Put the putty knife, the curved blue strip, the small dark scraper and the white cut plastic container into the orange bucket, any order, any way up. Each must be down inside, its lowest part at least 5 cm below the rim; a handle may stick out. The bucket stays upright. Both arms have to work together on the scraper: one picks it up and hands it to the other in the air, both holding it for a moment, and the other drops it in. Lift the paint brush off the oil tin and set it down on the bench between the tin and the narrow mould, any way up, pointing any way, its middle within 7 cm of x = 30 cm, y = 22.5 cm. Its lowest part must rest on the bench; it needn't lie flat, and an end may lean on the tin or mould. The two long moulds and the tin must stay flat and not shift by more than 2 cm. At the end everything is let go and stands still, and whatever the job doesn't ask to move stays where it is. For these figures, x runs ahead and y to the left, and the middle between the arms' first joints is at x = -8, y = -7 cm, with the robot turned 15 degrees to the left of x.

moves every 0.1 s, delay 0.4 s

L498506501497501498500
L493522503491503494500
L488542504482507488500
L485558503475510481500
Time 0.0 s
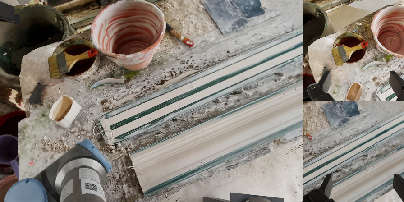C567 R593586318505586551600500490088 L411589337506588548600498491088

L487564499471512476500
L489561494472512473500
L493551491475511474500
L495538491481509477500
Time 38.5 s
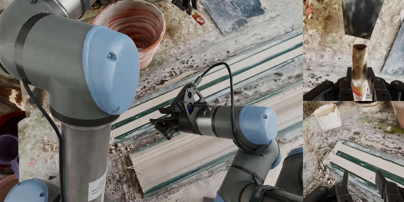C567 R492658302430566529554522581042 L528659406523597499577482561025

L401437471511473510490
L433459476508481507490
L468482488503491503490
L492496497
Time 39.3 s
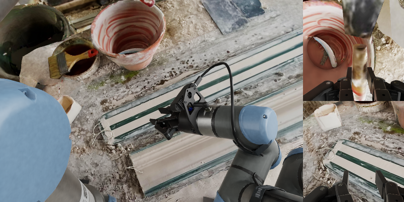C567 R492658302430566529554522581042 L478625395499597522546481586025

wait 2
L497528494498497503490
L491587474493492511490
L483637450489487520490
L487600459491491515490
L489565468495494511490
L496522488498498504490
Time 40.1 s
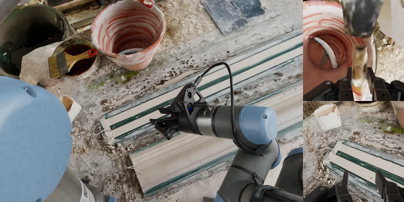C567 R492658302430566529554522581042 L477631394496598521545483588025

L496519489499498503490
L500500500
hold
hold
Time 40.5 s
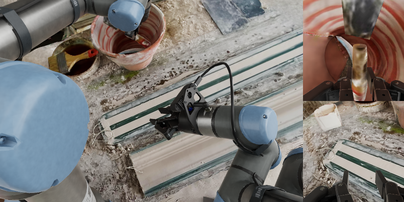C567 R492658302430566529554522581042 L473662383479597510537498593025

hold
L500504500
L500508500
L500512500
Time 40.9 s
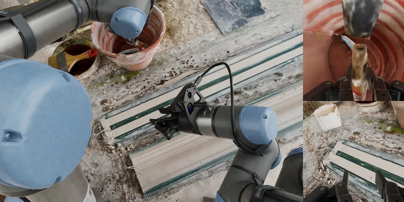C567 R492658302430566529554522581042 L472667380476597509536500593025

L500513499
L500509499
L500506499499500501520
L500504499499500501520
L500503499499501500520
L500502499500501500513
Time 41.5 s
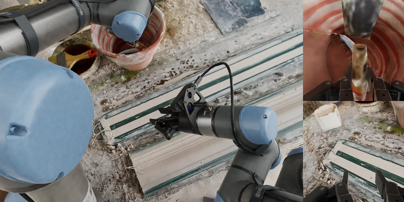C567 R492658302430566529554522581042 L472670380476597509536500593025

L500496499
L501489499
L502483499
L502482500
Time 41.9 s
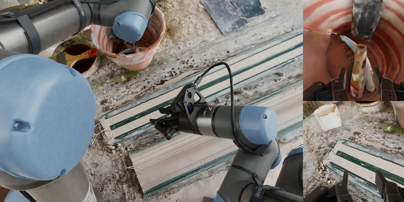C567 R492658302430566529554522581042 L472671380476597509536500593044

L502482500
L501489500
L501495500
hold
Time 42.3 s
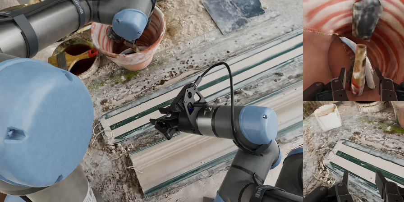C567 R492658302430566529554522581042 L472667380476597509536501593045

hold
hold
L491491500502496497500
L468471499506485491500
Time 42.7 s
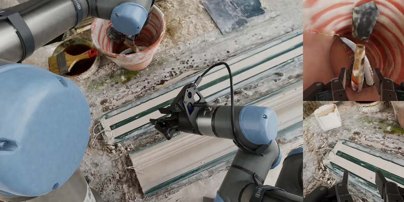C567 R492658302430566529554522581042 L472664380476597509536501593045

L441447495511473483500
L427433489514466479500
L432437484514467480500
L453456486510476486500
L478480492505489493500
L495496498501498498500
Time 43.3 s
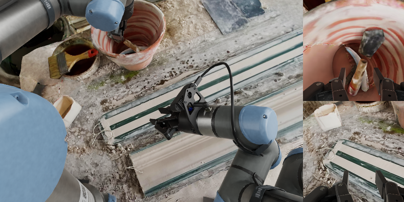C567 R492658302430566529554522581042 L459652379486598513515489598045

hold
hold
hold
L490504494499496500500
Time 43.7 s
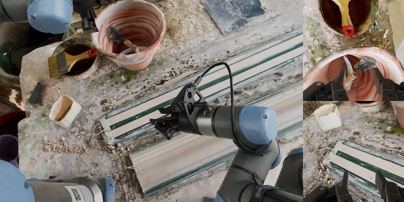C567 R492658302430566529554522581042 L444637375497597522487477597045

L465513476497487499500
L435527450494474497500
L416539424491463495500
L417549407490457494500
L430553398490455493500
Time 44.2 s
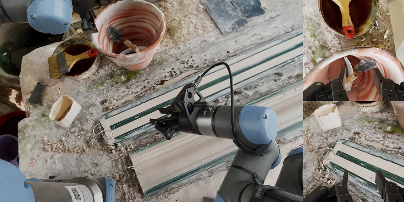C567 R492658302430566529554522581042 L442638374497598522484478596045

L451553403492458494500
L471545419493465495500
L486531447495477497500
L495514476498489498500
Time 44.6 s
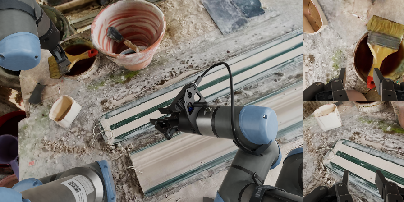C567 R492658302430566529554522581042 L414652347496600509442490581045

L499504494500497499500
hold
hold
hold
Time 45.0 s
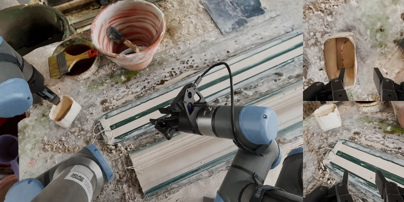C567 R492658302430566529554522581042 L403667321500600500415500553045

hold
L500506500500499500500
L500512499500498500500
L499516499
L499516499499497500500
L499515500
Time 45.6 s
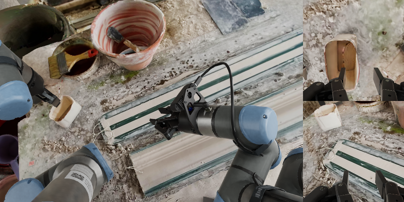C567 R492658302430566529554522581042 L403668320500600500414500552045

L500513499500497500500
L501510499
L500508499
L500506500499500500460
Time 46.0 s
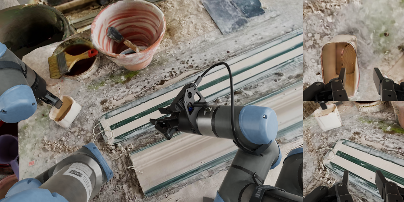C567 R492658302430566529554522581042 L402673320500600500413500549045

L500504500499500500460
L500502500500500500460
L500500501500500500471
L500500500500500500487
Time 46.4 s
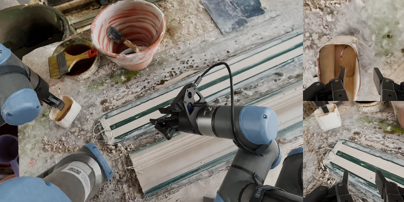C567 R492658302430566529554522581042 L402676320500600501412500548045

hold
hold
hold
L500494500
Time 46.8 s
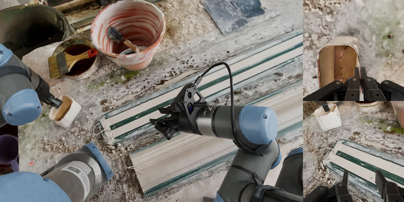C567 R492658302430566529554522581042 L402677320500600500412500547004

L500488500
L500483501
L500483501
L500483501
L500486500
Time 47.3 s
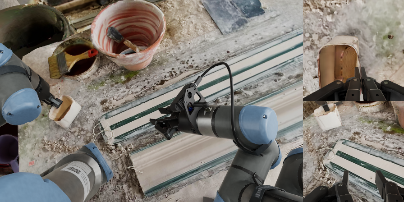C567 R492658302430566529554522581042 L403676319500600500412500548003

L500492500
L500498500
hold
hold
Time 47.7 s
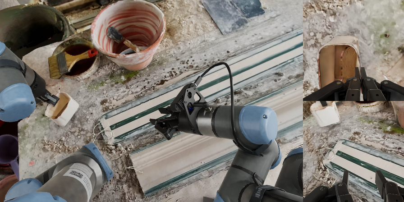C567 R492658302430566529554522581042 L403670320500600500412500547003

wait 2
L501492509502505501498
L508473532506516502498
L521445563512531504498
L540419587517544506498
L562401595520552507498
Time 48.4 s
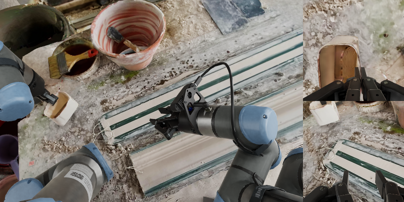C567 R492658302430566529554522581042 L403669319500600500412500547003

L547432562514535505498
L558431553514535505498
L567428547515535505498
L586410553518543506498
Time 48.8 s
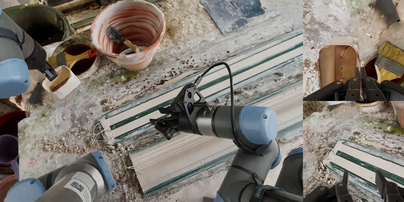C567 R492658302430566529554522581042 L412648342498599516438486577003

L559442529512527504498
L528473512505513502498
L507494503501503501498
hold
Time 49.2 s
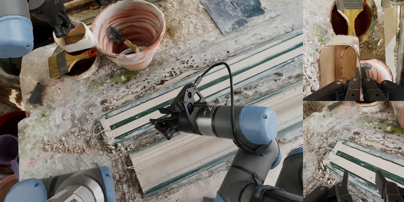C567 R492658302430566529554522581042 L435620364504593536483466592003

hold
hold
hold
L506507507500504500498
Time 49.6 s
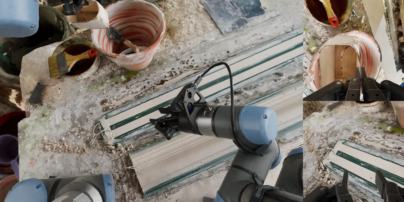C567 R492658302430566529554522581042 L446609369508591541500459591003

L522528524499514502498
L543557544497526505498
L562583554496536506498
L570596549496538506498
L567592535497535505498
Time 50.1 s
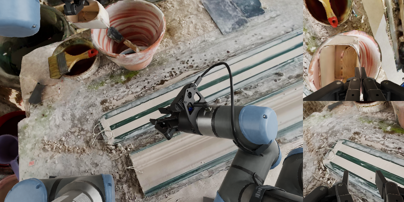C567 R492658302430566529554522581042 L448611371509591541503459591003

L547566520499524504498
L522531508500511502498
L506508502
hold
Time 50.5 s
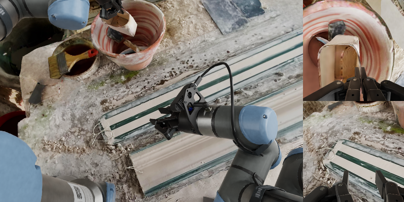C567 R492658302430566529554522581042 L466635386517593532538464585003

hold
hold
hold
L500506500
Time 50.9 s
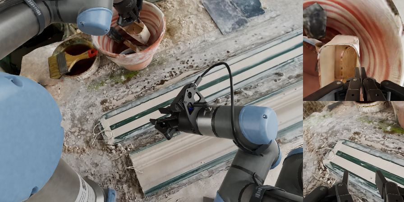C567 R492658302430566529554522581042 L478652391520594528556466576003

L500511500
L500516499
L500511499
L500507499499500500524
L500503499499500500524
L500503499499500500524
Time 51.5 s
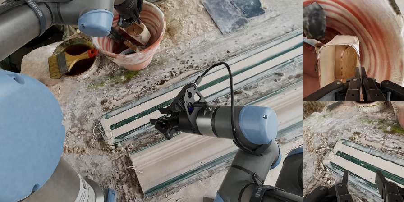C567 R492658302430566529554522581042 L478654391520594528555466576003

L500501500500500500512
L499495499500500500540
L499489499500500500540
L498483498500500500540
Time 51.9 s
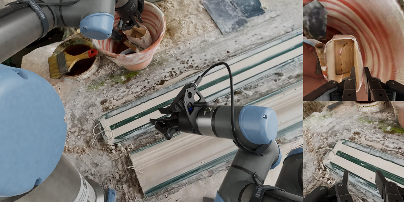C567 R492658302430566529554522581042 L478656391520594527556466576021

L498482499500500500540
L498481499500500500539
L499482499500500499526
L498481499501500499514
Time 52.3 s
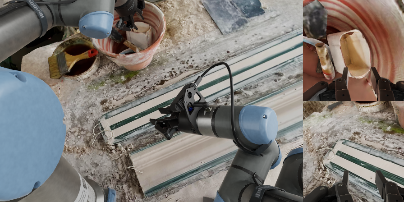C567 R492658302430566529554522581042 L478654390520594527556467576043

L499488499
L499493500
hold
hold
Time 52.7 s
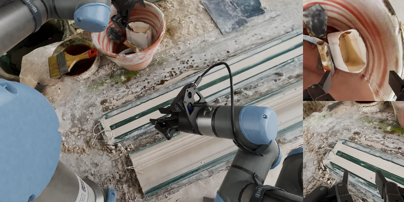C567 R492658302430566529554522581042 L478648390520594527555467576087

L486496499499497499500
L454490495496489496500
L417483486493479492500
L398480477491472489500
L407481472492473489500
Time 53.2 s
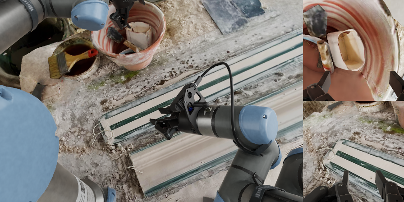C567 R492658302430566529554522581042 L477646390521594527555466576088

L436487477495480492500
L471494487498490496500
L493499496500497499500
hold
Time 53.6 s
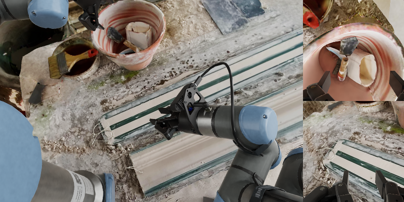C567 R492658302430566529554522581042 L449640385523594525531469590088

hold
hold
hold
L493513498497497497500
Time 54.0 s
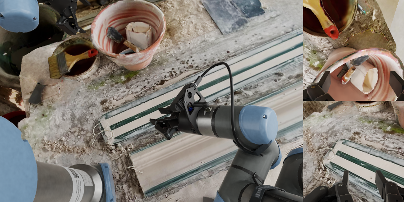C567 R492658302430566529554522581042 L437638381525594525517470594088

L475542494490490490500
L454576486482480480500
L445593477479473474500
L451584473481473473500
L468556478487480481500
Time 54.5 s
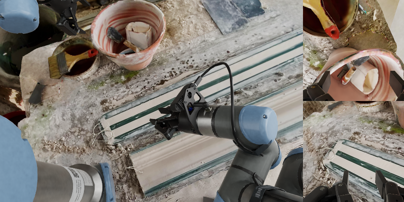C567 R492658302430566529554522581042 L436640380526593524514472595088

L485526489493490490500
L496507496498497497500
hold
hold
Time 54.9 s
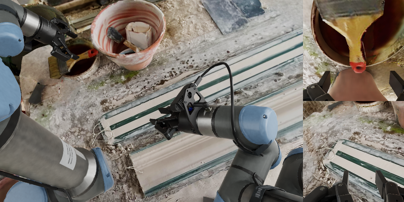C567 R492658302430566529554522581042 L419669373547587514480495598088

hold
hold
L503506501
L506511501
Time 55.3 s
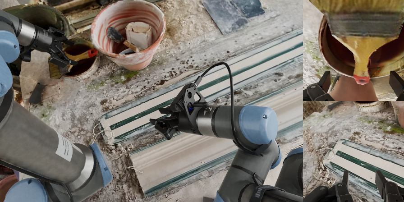C567 R492658302430566529554522581042 L416673371552585513475500597088

L509515502
L508513501500501500500
L507512501
L505508500
L504507501
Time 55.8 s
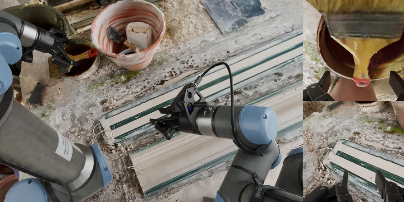C567 R492658302430566529554522581042 L417675371552585514474500597088

L504505501
L503505501500500500460
L502503500500500500460
L501502500500500500460
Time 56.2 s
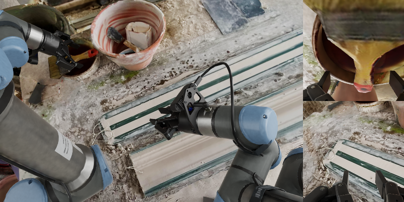C567 R492658302430566529554522581042 L419679371552585513475500597088

L501501500499500500460
L501501500499500500460
L501501500500500500460
L501495500500500500460
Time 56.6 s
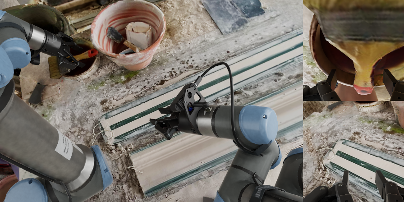C567 R492658302430566529554522581042 L420680372551585513475500597065

L501489500500500500460
L500483500
L499482501
L499482501
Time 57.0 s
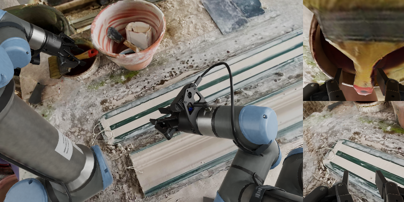C567 R492658302430566529554522581042 L420680372551585513475500597055

L499486501
L499492501
L499497501
L499498501
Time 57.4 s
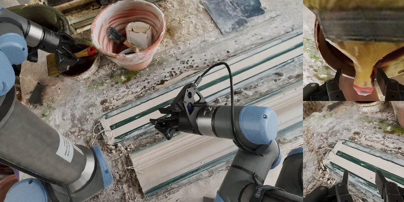C567 R492658302430566529554522581042 L421675371552585512475501597055

L499498501
hold
hold
hold
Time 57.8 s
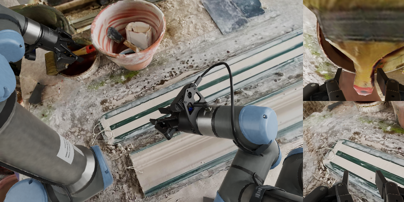C567 R492658302430566529554522581042 L421673372552585513475501597055

L506500492499499501490
L519502471495497505490
L535506445491493509490
L542510429490490512490
L537512430491489512490
